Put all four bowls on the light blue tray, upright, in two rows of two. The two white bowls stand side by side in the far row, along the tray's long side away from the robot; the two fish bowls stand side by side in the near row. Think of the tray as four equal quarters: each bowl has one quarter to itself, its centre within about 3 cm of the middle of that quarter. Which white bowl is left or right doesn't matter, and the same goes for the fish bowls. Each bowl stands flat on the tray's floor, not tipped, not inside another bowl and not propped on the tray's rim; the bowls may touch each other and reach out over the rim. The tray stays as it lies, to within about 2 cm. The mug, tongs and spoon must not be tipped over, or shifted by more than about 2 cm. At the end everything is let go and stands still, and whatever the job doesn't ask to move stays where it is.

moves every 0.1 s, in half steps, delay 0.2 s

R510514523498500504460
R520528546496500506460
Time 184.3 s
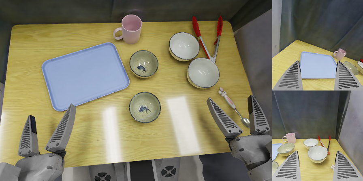C573 R578615281493535593600500508119e570577118 L450617269494537593593467519119e478575108

R523530560497500508460
R521528562497498510461
R521528562495498512470e525588584
R521528564495498514493e527580587
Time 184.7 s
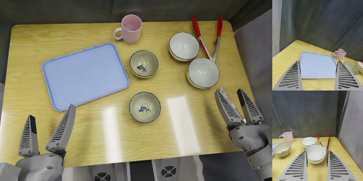C573 R582622288491538592600504508055e571589127 L450617269494537593593467519119e478575108

R521528564495498512500
R521528564495498512500
R519524558495498512500
R516518550497500510500
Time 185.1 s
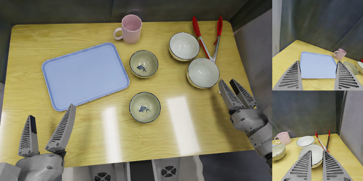C573 R587629300487542590599513508035e575604143 L450617269494537593593467519119e478575108

R513514541497500506500
R506506525
R504504520500498504500
R506508519
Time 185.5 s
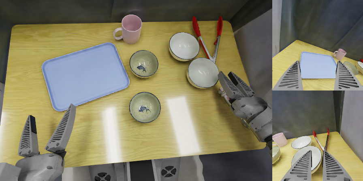C573 R590633308485544589598518508035e577611156 L450617269494537593593467519119e478575108

R508510519
R505506516
R505502514500500502500
R503500514
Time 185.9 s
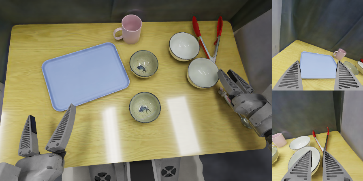C573 R591635311483544588598520508035e579612160 L450617269494537593593467519119e478575108

R503502512
R503504510
R503504510500498502500
R501500508
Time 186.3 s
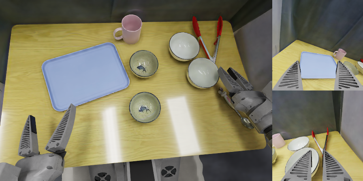C573 R592636313483544588598521508035e579613162 L450617269494537593593467519119e478575108

R501498506
hold
hold
hold
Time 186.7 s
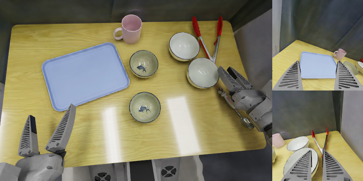C573 R592637314482545588597521509035e580614163 L450617269494537593593467519119e478575108

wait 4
R495520508
R489540515
R488546517
R492542517
R495534514
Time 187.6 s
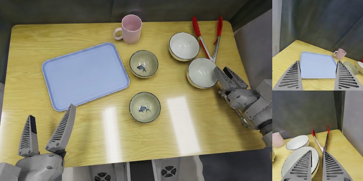C573 R591642316482544588597522509035e579614164 L450617269494537593593467519119e478575108

R495526512
R497514506500502498465
R500504502500502498465
R500502500500500500484
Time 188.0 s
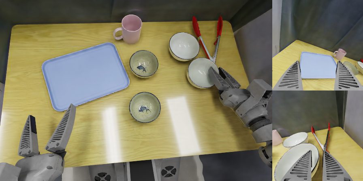C573 R589648319482544588597522509026e579614165 L450617269494537593593467519119e478575108

R500502500498500500491
R500502500500500498491
R502500500500500498491
R498482496
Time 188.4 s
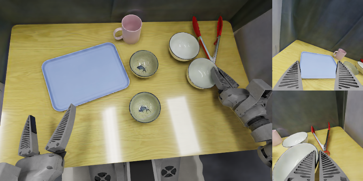C573 R589648319482544588597522509010e578614165 L450617269494537593593467519119e478575108

R493466491
R483452488500498500491
R471450485500496502491
R461454489500494502491
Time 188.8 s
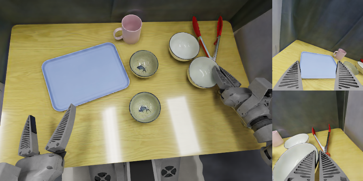C573 R588643318482545588597521509010e578614165 L450617269494537593593467519119e478575108

R455460492
R468476497
R484486503
R496496502
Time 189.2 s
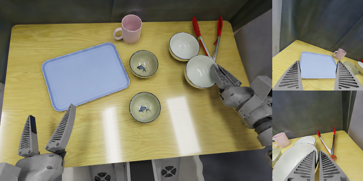C573 R582636316480545587597521511010e577614165 L450617269494537593593467519119e478575108

R494494501
R494496501
R494496501
R496496502
R496496502
hold
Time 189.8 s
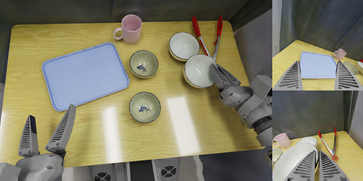C573 R581635316480545587597522512010e577614165 L450617269494537593593467519119e478575108

hold
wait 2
R474488502500496500491
R448478504500494500491
R435474506500494498491
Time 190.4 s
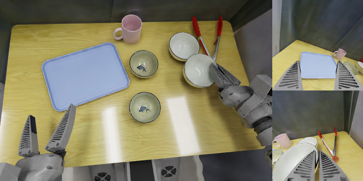C573 R580634316479545587597522512010e576614166 L450617269494537593593467519119e478575108

R437476507500494498491
R443480509500494498491
R443484511500494498491
R441488513500494498491
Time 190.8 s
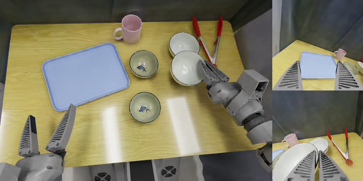C573 R565630317474545586596522517010e574615168 L450617269494537593593467519119e478575108

R441488513500494498491
R443490513500494496491
R440492515500494496491
R440496515500494498491
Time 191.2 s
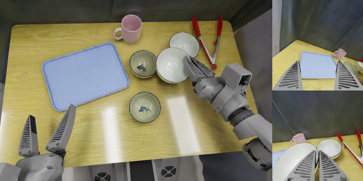C573 R551627319470545584595522523010e571616172 L450617269494537593593467519119e478575108

R442498515500494498491e500504526
R443500513500494498491e500504526
R435500512500492498491
R435500512500492498491
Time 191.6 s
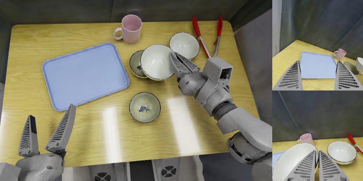C573 R538626321466545582594521527010e569616177 L450617269494537593593467519119e478575108

R440500515500492498491
R442502515500492498491
R440504517498494498491
R439506515498494498491
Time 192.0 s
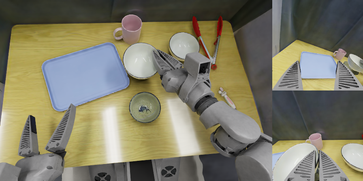C573 R523626323460546580592521534010e567616182 L450617269494537593593467519119e478575108

R439504515500492498491e491500529
R440506515500492498491e495500530
R437504515502492498491
R435504514502492500491
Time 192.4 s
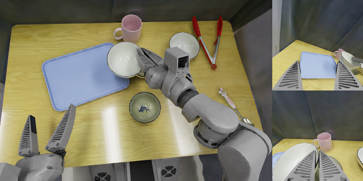C573 R509627325456547576590521539010e564616187 L450617269494537593593467519119e478575108

R437504515500494500491
R438504517500494498491
R436504517500494498491
R438506517502494498491
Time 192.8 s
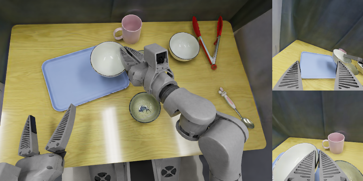C573 R495629326451547573587521545010e561615192 L450617269494537593593467519119e478575108

R437506515502494498491
R439508515500494498491
R439506515500496500491
R439506515502496500491
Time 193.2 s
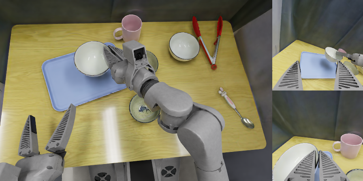C573 R481631327447548570584520550010e557614197 L450617269494537593593467519119e478575108

R435510512502494500491e488492527
R437512513e487490529
R437512513500494500491
R435514510500494500491
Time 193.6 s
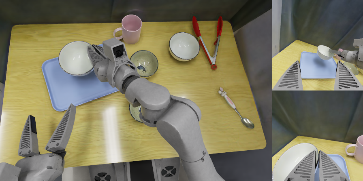C573 R467633328444548568582520553010e553612202 L450617269494537593593467519119e478575108

R433514508502494500491
R435522508
R443528511502496500491
R459534509
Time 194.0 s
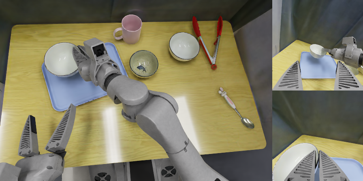C573 R453637329441548565580521557010e549609206 L450617269494537593593467519119e478575108

R479538508
R492536505e513502513
R498530504e519504514
R509518511
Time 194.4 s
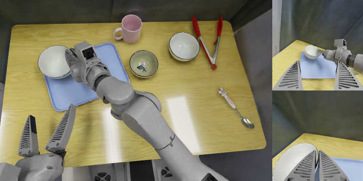C573 R445644330440547564579521558010e547608208 L450617269494537593593467519119e478575108

R507510507
R504504502500500500521
R504504502500500500521
R502504502500500500518
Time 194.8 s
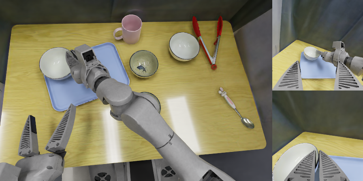C573 R445647330440547565579520558011e549608209 L450617269494537593593467519119e478575108

R502502502
R502504502
R502504500
R504504502
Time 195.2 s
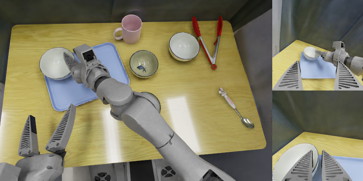C573 R445647330440547565579520558029e549608209 L450617269494537593593467519119e478575108

R508488499
R514474495
R523456490
R531448485
R521468490e512504501
R510496497e510502505
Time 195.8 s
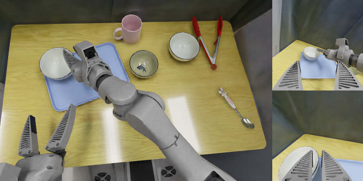C573 R448639329440547565578520559029e550609209 L450617269494537593593467519119e478575108

R504506500
hold
hold
hold
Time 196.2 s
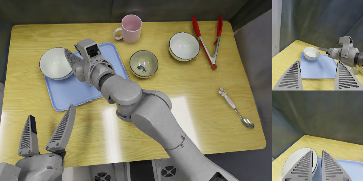C573 R450637329440547565579521558029e552610209 L450617269494537593593467519119e478575108

R530500499500500498507
R558496499498500498507
R576500499498502498505
R577506497498504498500
R577508495
R575508494496502498500
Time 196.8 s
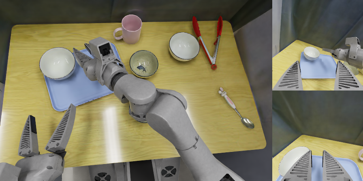C573 R460635329441548565579520558035e557612209 L450617269494537593593467519119e478575108

R577508495496504496500
R577508495496504498500
R577508495496504498500
R577510495496504496500
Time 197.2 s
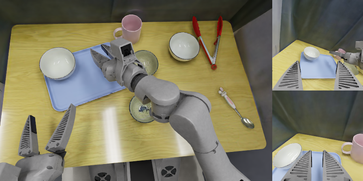C573 R475635329443549566581519555035e564614206 L450617269494537593593467519119e478575108

R573508494496504496500
R573506494
R575506494496504498500
R577508495496504498500
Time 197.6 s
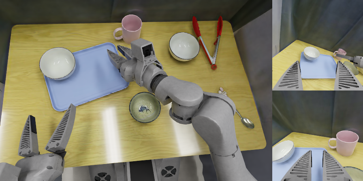C573 R490635329446552566583519553035e570615204 L450617269494537593593467519119e478575108

R573506494496504498500
R575506494496504496500
R575504494e550500498
R573504494498502498500e558498497
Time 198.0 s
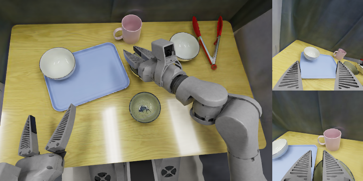C573 R505635329449554567585519550035e576616203 L450617269494537593593467519119e478575108

R552506500
R544506498498502498500
R546504498498502498500
R549508496
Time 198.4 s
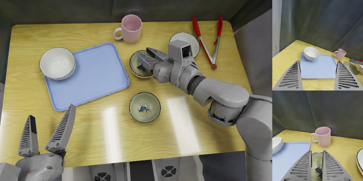C573 R516635328450555567585518549035e585616203 L450617269494537593593467519119e478575108

R527508494e539494495
R524510496e541494495
R528512500500502498500
R526512498
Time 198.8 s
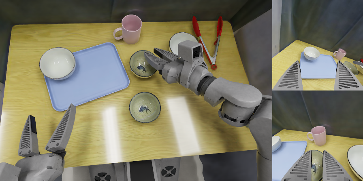C573 R522636328451556567586518548035e590615202 L450617269494537593593467519119e478575108

R522508498
R518506498e532492499
R514506497e532492501
R518510500498502498500
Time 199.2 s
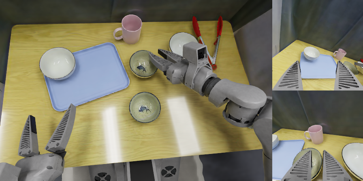C573 R526637328451556567586518548035e594614201 L450617269494537593593467519119e478575108

R514510497
R516508497
R514506499e526492498
R508504499e522494498
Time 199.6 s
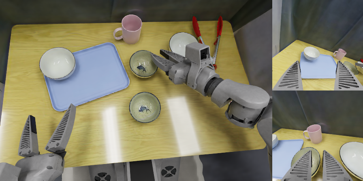C573 R528637328452556567586517547035e598613201 L450617269494537593593467519119e478575108

R508504501
hold
hold
hold
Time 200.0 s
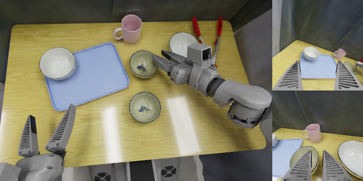C573 R530638328452557567586518547035e601613201 L450617269494537593593467519119e478575108

R494522505
R487544511
R489548513
R491542513
R493532513
R495522512
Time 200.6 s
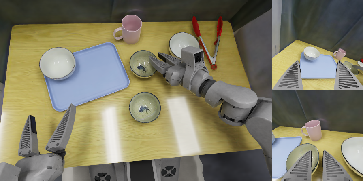C573 R527646329452557567586518547035e600613200 L450617269494537593593467519119e478575108

R497508508502502500465
R499500506502500500465
R500498504500500498484
R500500502500500498489
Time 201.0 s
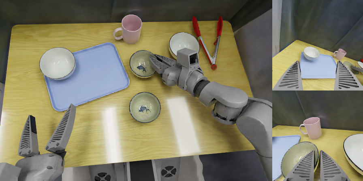C573 R526650330452556567586518547014e600613200 L450617269494537593593467519119e478575108

R500500500500500498489
R500500500500500500489
R496484498
R492466497500498500490
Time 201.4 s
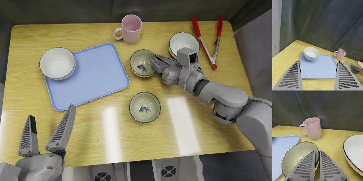C573 R526649331452556567587518547012e599613200 L450617269494537593593467519119e478575108

R478450494500494500490
R466444493502492500490
R468458495502494502490
R476474496
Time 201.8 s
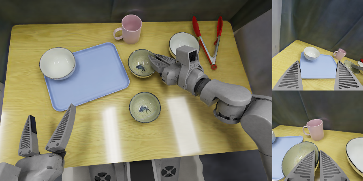C573 R523645329451558565585517549012e598613202 L450617269494537593593467519119e478575108

R480484496502496502490
R480486494e507496509
R486486497
R488486499
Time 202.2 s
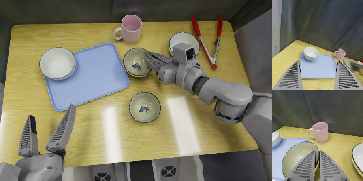C573 R519641328449557564584517551012e597613204 L450617269494537593593467519119e478575108

R486488497500498502490
R484490495e507494513
R488490497500496500490e511494513
R496490504
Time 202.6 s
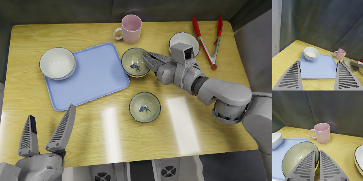C573 R517640327448557564584518552012e597613205 L450617269494537593593467519119e478575108

R498494504
hold
hold
R498496500
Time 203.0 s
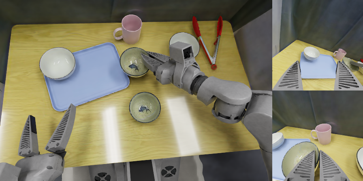C573 R516639327448557563583517553012e598612207 L450617269494537593593467519119e478575108

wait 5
R473494488500496502490
R446490477500490502490
R430490472500486500490
R432488476502484500490
R432490476502484500490
R435494480502486500490
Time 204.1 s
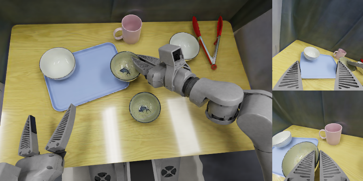C573 R505638322442557559578518560012e596612209 L450617269494537593593467519119e478575108

R437496481502486500490e496494524
R437496481502486500490e498492526
R437494483502486500490
R435494480502484500490
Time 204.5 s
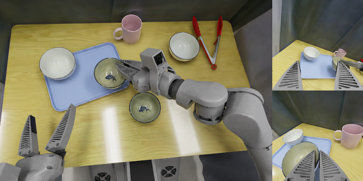C573 R491638316436557552571518568012e594612213 L450617269494537593593467519119e478575108

R433492480504484502490
R435492484504486500490
R435494482502488500490
R433494482502488500490
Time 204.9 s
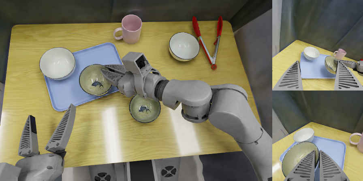C573 R478638310430556544562518576012e591610218 L450617269494537593593467519119e478575108

R433498480502488500490
R433500482502488500490
R433506486504490502490
R435514488504492502490
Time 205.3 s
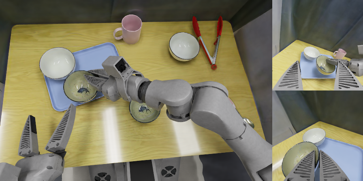C573 R465638304426557537554518582012e586610222 L450617269494537593593467519119e478575108

R454528494502494500490
R470534501502494500490
R487532509
R497526510
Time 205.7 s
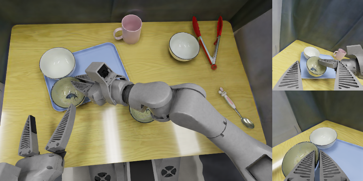C573 R454643300424556532549518586012e581609223 L450617269494537593593467519119e478575108

R501518508
R502512504
R500506502500502500519
R502504502500502500519
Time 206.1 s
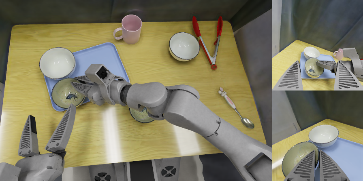C573 R452648301423556532548517586012e581609224 L450617269494537593593467519119e478575108

R502504502500502500517
R502504502
R502504502
hold
